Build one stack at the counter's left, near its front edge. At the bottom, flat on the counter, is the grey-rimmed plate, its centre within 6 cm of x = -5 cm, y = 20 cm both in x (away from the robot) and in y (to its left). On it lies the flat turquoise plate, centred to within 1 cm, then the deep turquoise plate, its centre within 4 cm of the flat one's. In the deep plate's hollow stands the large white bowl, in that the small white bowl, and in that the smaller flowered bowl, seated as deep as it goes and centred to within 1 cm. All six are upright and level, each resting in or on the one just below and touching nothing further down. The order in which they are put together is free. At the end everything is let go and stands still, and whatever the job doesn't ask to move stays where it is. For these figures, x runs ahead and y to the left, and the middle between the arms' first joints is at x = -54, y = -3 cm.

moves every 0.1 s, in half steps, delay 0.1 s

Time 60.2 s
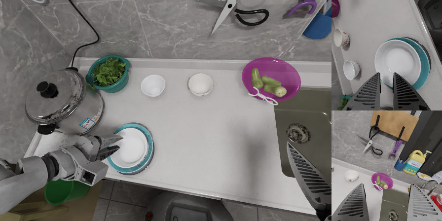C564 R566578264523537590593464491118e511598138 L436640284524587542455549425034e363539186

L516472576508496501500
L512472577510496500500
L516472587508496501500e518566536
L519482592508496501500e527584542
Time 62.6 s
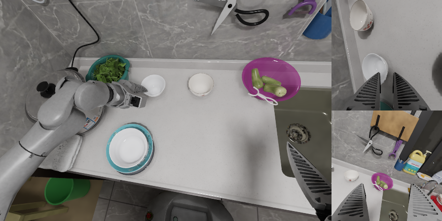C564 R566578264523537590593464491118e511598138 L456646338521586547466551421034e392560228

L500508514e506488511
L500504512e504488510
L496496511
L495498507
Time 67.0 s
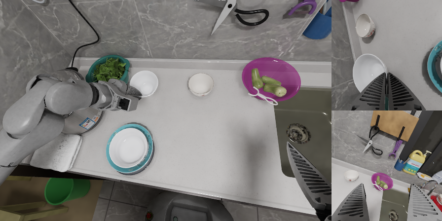C564 R566578264523537590593464491118e511598138 L454633326525586545463552423005e381552220

L464504429
L468502428500504500495
L480508451
L476510451498504500495
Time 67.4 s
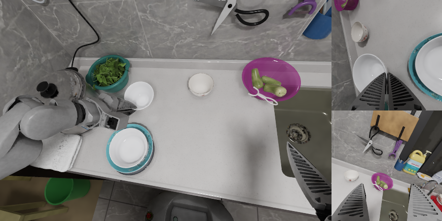C564 R566578264523537590593464491118e511598138 L449633314526586545461552424005e372545210

L480504438498506498495
L472506426498506500495
L470510424496506501495e475448445
L470508424496506501495e481440446
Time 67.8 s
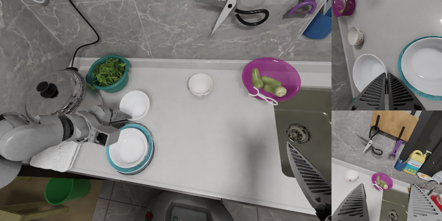C564 R566578264523537590593464491118e511598138 L445630303530585544460553425005e367537202

L478526425494504501495
L479534430494504503495
L483536430492504501495
L481544418488506502495e483544444
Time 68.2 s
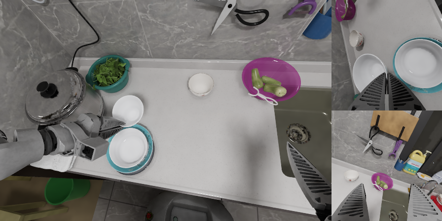C564 R566578264523537590593464491118e511598138 L442627296531584545459555427005e364533192

L474548403484506503495e478578429
L472530413490504504495
L477518433494504503495
L475528435491504508495
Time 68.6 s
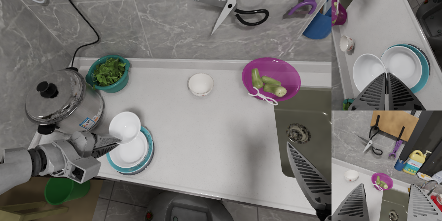C564 R566578264523537590593464491118e511598138 L438631279532587537456548424005e361541181

L471532436487504510495
L480522461493504509495e497510482
L486534486499502506495
L489552498
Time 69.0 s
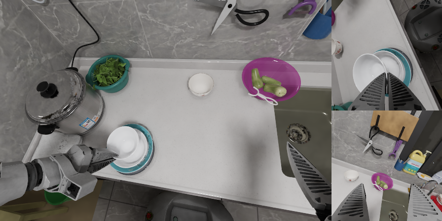C564 R566578264523537590593464491118e511598138 L436637270529591530453541422005e361543177

L487558506
L487556508
L487540510
L488524512505502503495e504524497
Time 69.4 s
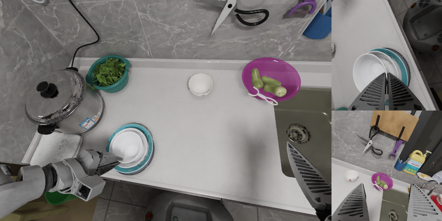C564 R566578264523537590593464491118e511598138 L436647269529591530453541422005e361545178

L488516512505502503495e503528493
L492512511
L491506509503500504514
L489504510503502504509
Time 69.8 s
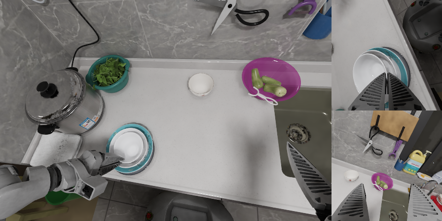C564 R566578264523537590593464491118e511598138 L436649269530591530453541422006e361548178

L489502508503502504507
L490504504
L490504504
L491504506
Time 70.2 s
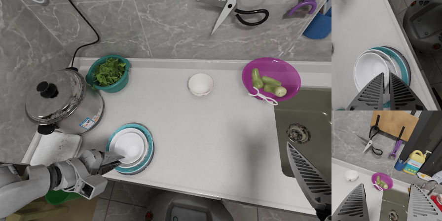C564 R566578264523537590593464491118e511598138 L436649270530591530453541422014e361548177

L486486500
L485466492
L487458480
L488458474
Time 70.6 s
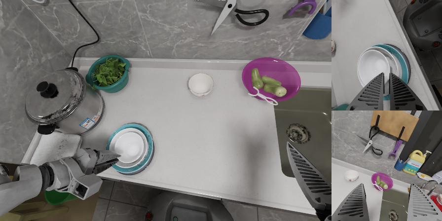C564 R566578264523537590593464491118e511598138 L432643270528590532452542423014e361547174

L494446475
L500436478
L509460482e494474491
L512490486e496476499
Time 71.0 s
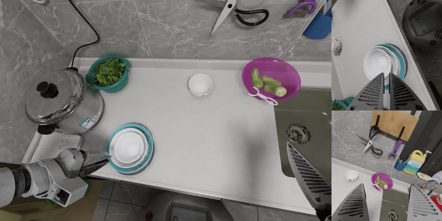C564 R566578264523537590593464491118e511598138 L430632269527590533451543424014e360546169

L510506484
L509502491
L509500492
L509500492
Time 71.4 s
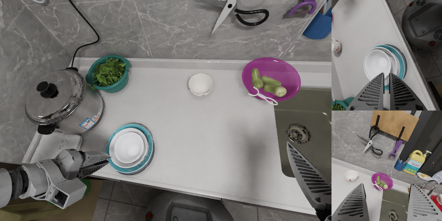C564 R566578264523537590593464491118e511598138 L430632267528591532451542423014e360544169

L506500497
L504500497
hold
hold
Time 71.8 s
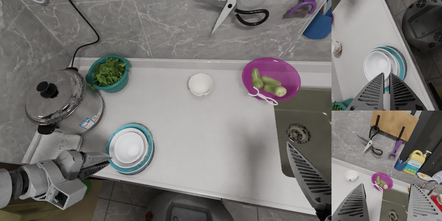C564 R566578264523537590593464491118e511598138 L431632267528591531451542423014e360544170

hold
L519500517506498497510
L538502532511498492510
L548504547513500494519
L545504556514500496514
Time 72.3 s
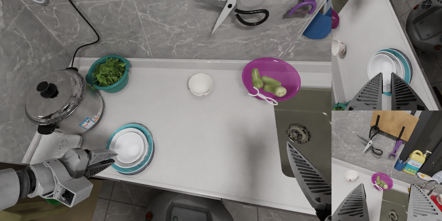C564 R566578264523537590593464491118e511598138 L438634271533588535455547424029e360544173

L544498562514500498508
L525496543510500498500
L527494540506500501500e509504541
L542504544e516506562
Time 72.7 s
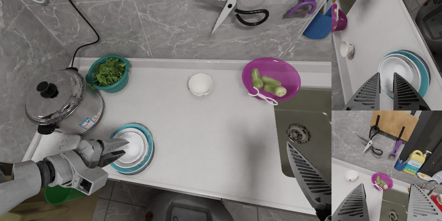C564 R566578264523537590593464491118e511598138 L446636277535585539456551426036e362542182

L531484554508500501500
L526468561512500500500
L531494544
L542486560506500501500e526566547
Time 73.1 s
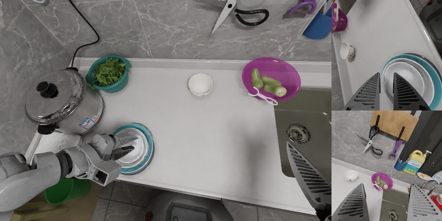C564 R566578264523537590593464491118e511598138 L453638283535585539455552427036e365547191

L547476578509500503500e535582551
L547480567508500501500
L544478570510498500500
L543488568509498503500
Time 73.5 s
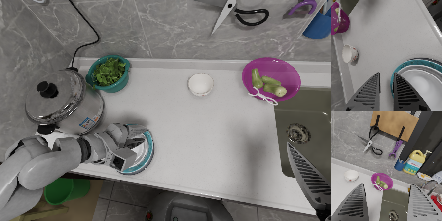C564 R566578264523537590593464491118e511598138 L463637292534585540455552428036e371557201

L550490571507498503500
L532486558509498503500e528504548
L533486555509500503500e528496548
L536492561507498503500
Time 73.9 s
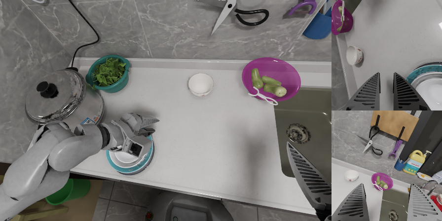C564 R566578264523537590593464491118e511598138 L472638300534585541455553428036e379563211

L549492567507498503500
L533490551507500503500
L533490551e535492543
L539498556505500503500e545490552
